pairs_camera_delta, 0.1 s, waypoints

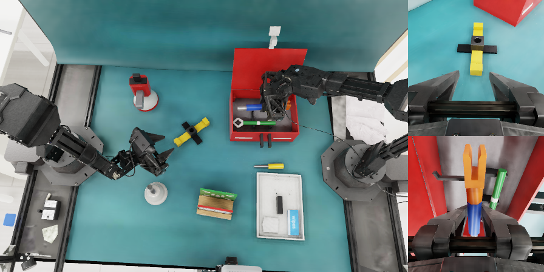R 196 -97 978, -17 30 94, 6 95 -29, 18. L -122 28 982, 67 -34 66, 64 73 -27, 43. Camera 988, 0 -34 -94

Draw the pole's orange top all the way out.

R: position x=-44 y=-7 z=-45 rotation rx=+16.3 ry=-2.0 rz=-20.5 grip=-16 | L: position x=+0 y=+0 z=+0 rotation rx=-0.2 ry=-0.4 rz=+0.0 grip=+1
